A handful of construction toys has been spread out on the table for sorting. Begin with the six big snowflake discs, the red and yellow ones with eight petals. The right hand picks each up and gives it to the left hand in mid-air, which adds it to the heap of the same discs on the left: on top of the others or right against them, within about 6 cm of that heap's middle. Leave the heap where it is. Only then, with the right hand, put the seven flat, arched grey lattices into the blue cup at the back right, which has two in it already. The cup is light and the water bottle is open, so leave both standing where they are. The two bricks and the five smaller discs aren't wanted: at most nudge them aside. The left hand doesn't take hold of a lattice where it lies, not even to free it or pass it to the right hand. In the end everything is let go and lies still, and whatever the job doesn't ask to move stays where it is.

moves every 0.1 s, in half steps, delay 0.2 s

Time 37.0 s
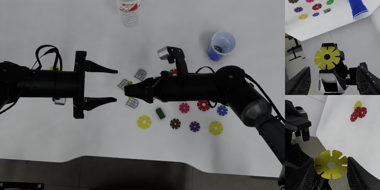C575 R494664301410542511543584532038 L485659300591541509507464593057

R502474502506500506490 L506496498
R500476500506500506490 L506498498
R500476500506500506490 L506498498
R500476498506498506490 L506498498
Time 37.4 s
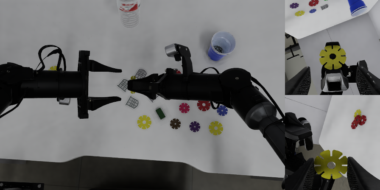C575 R495663303410540515543586529038 L487658300591540510505463593057

R500482498506498504490 L504498498
R498488498
R498490498
R498494498
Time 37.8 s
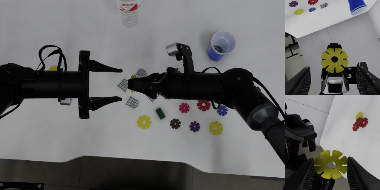C575 R495661303409538517542585532038 L487657300592539511505464593057

R498496498
hold
hold
hold
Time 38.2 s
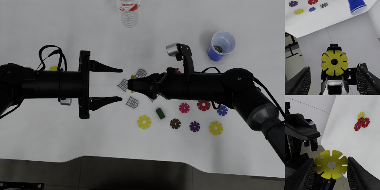C575 R495660303409538516541585532039 L488658300592539511505464593057

L504500500
L510502501
L520506505
L529508510502500500500
L535508516
L537506518
L529502516
